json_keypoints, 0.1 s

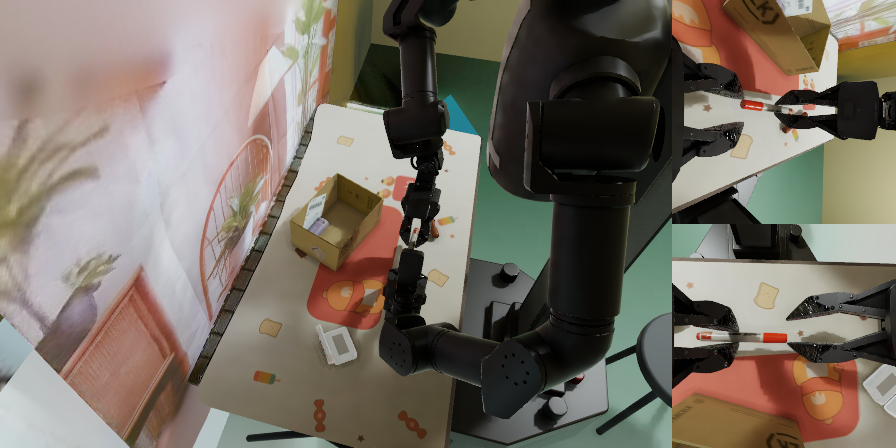R 190 -24 53, 1 21 -98, 100 -4 0, 15. L 184 69 53, 1 -83 -56, -100 -1 0, 34. Camera 184 748 1093, 16 -59 -79, -97 -25 0
{"right": {"points": [188.6, -49.4, 170.2, 172.5, -23.3, 52.9, 207.2, -24.7, 53.0]}, "left": {"points": [183.1, 168.9, 119.5, 157.2, 68.8, 52.9, 210.9, 69.5, 52.7]}}

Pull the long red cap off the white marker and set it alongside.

{"right": {"points": [186.7, -49.3, 164.3, 177.2, -23.7, 47.0, 197.2, -23.9, 47.0]}, "left": {"points": [183.3, 167.1, 117.8, 157.3, 67.1, 51.0, 211.4, 67.8, 50.9]}}
